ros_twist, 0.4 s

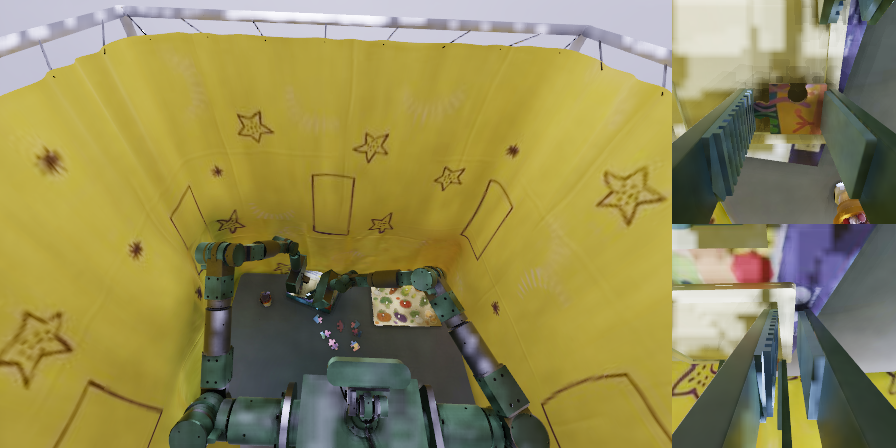R 504 176 54, 12 63 -77, -98 20 1, 11. L 541 228 62, 1 1 -100, -98 19 -1, 38. Camera -117 74 1147, 70 0 -71, 2 -100 3

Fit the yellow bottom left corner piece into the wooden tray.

right_twist: {linear: {x: 0.000, y: 0.000, z: 0.000}, angular: {x: 0.00, y: 0.00, z: 0.00}}
right_gripper: {position: 0.011}
left_twist: {linear: {x: 0.001, y: 0.017, z: -0.019}, angular: {x: 0.00, y: 0.00, z: 0.05}}
left_gripper: {position: 0.033}
